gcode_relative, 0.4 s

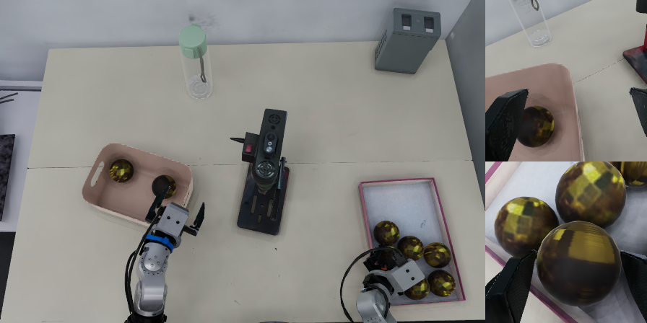R 257 -289 33, 66 -46 -60, -73 -59 -35, 68. L 359 188 132, 91 -29 -30, -36 -91 -22, 81. Camera 55 58 1079, 39 0 -92, 3 -100 1

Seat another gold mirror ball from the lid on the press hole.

T1 G91 G1 X0.4 Y0.1 Z-0.9 A0.0 B0.0 C0.0 S69.0
T2 G91 G1 X0.0 Y0.0 Z0.0 A0.0 B0.0 C0.0 S80.6
